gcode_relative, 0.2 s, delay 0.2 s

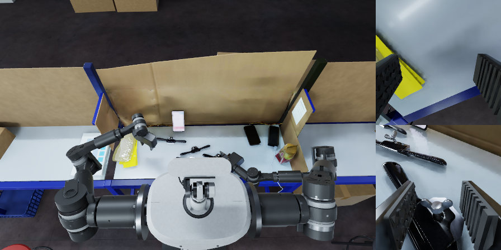R 436 -164 38, 75 55 -37, 63 -76 14, 36. L 457 273 139, 0 0 -100, -50 -86 0, 60. Camera -171 21 1281, 56 1 -83, -1 -100 -2

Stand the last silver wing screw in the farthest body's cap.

T1 G91 G1 X-4.3 Y-4.9 Z4.1 A0.0 B0.0 C0.0 S33.5
T2 G91 G1 X0.0 Y0.0 Z0.0 A0.0 B0.0 C0.0 S60.1
